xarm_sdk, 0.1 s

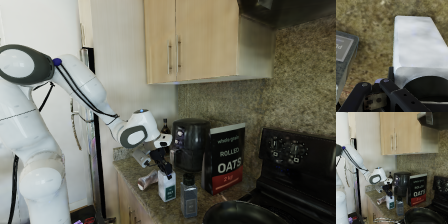R 454 -69 120, 33 -5 -94, 15 99 0, 69. Camera 25 -647 530, 61 78 -14, 79 -62 -2
arm.set_servo_cartesian([454.4, -69.4, 120.5, -180.0, 19.7, 171.2])
arm.set_gripper_position(660)

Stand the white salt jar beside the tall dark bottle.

arm.set_servo_cartesian([455.6, -68.6, 150.6, -179.9, 19.7, 171.2])
arm.set_gripper_position(270)
